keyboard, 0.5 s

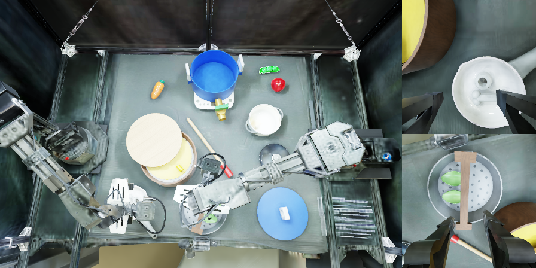R -2 797 18, 1 100 1, -97 0 25, 39. L -229 835 38, 16 96 24, -4 25 -97, 60. Camera 924, 0 96 29, 100 0 0

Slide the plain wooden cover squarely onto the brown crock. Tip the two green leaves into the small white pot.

R> d2 f17 s3 e1 L> a3 r63 w41 e7 j6 z3
